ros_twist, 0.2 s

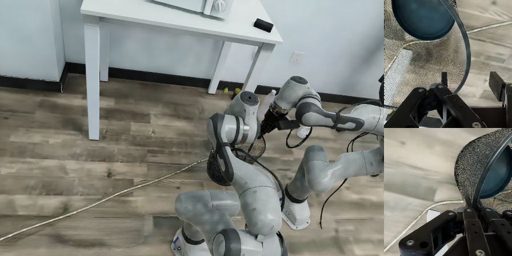R 234 -105 356, 1 14 -99, 1 99 14, 6. L 259 124 396, 31 -12 -94, 15 99 -8, 58. Camera -394 794 1301, 56 -44 -70, -42 -88 22

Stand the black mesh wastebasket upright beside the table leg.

right_twist: {linear: {x: -0.014, y: -0.106, z: -0.020}, angular: {x: -0.06, y: 0.12, z: -0.17}}
right_gripper: {position: 0.000}
left_twist: {linear: {x: 0.010, y: 0.042, z: 0.139}, angular: {x: 0.02, y: 0.01, z: 0.00}}
left_gripper: {position: 0.069}
